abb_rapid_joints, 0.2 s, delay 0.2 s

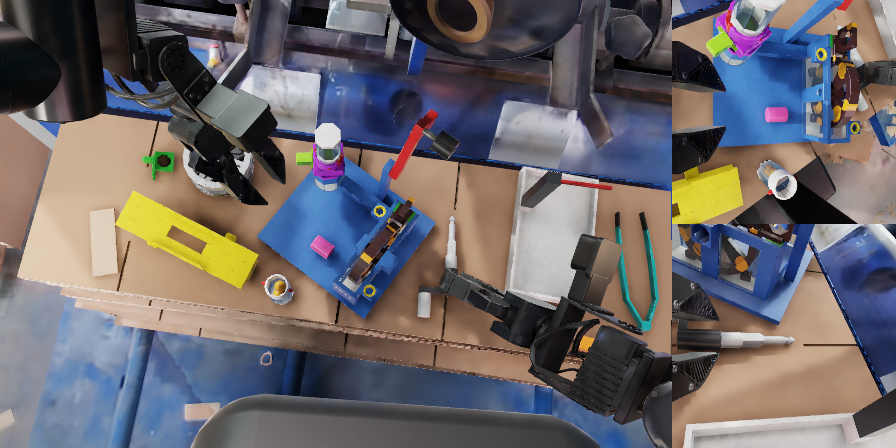R joints 121 -109 -63 -124 -109 -13 -13, 300 -125 -45, 40 56 -73, 2 -80 -60, 29. L joints 81 128 54 -100 30 -1 -52, 372 153 37, -22 -41 -88, -88 48 0, 32. Camera 148 24 773, 25 4 -97, 16 -99 0
T_ROB_R: MoveAbsJ [120.9,-109.4,-62.7,-123.9,-109.1,-12.7,-13.2], vmax, fine, tool0;
T_ROB_R: g_MoveTo 28.7;
T_ROB_L: MoveAbsJ [80.8,127.6,53.9,-99.6,30.1,-1.2,-52.4], vmax, fine, tool0;
T_ROB_L: g_MoveTo 32.1;

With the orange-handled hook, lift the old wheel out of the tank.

T_ROB_R: MoveAbsJ [116.7,-97.8,-62.6,-128.1,-102.0,-2.5,-8.3], vmax, fine, tool0;
T_ROB_R: g_MoveTo 28.9;
T_ROB_L: g_MoveTo 32.6;
